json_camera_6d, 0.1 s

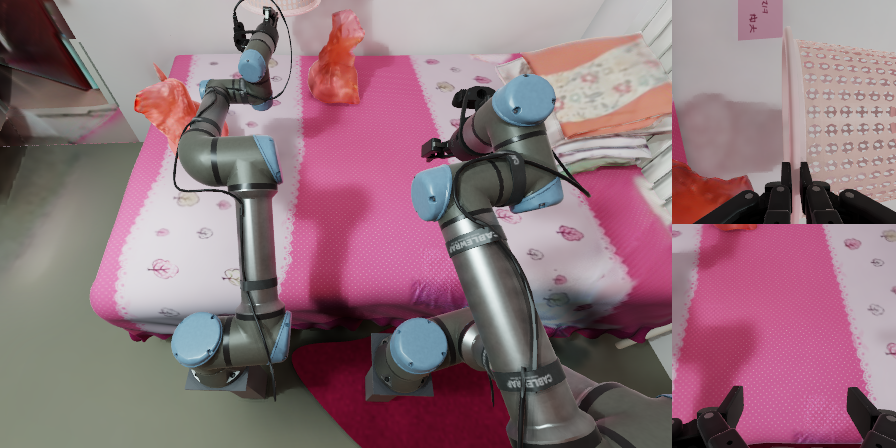R 262 -152 782, -2 7 100, 100 6 2, 88. L -208 -704 1127, 10 -84 54, 2 -54 -84, 10. Camera 1527, 3 -55 -83
{"right": {"position": [0.262, -0.152, 0.782], "rotation": [0.055, -0.996, 0.068, 0.998, 0.056, 0.019], "gripper": 0.088}, "left": {"position": [-0.208, -0.704, 1.127], "rotation": [-0.995, -0.099, 0.034, 0.025, -0.537, -0.843], "gripper": 0.010}}

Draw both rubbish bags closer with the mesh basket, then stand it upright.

{"right": {"position": [0.262, -0.152, 0.782], "rotation": [0.055, -0.996, 0.068, 0.998, 0.056, 0.019], "gripper": 0.088}, "left": {"position": [-0.126, -0.714, 1.155], "rotation": [-0.985, -0.156, 0.069, 0.027, -0.544, -0.839], "gripper": 0.000}}
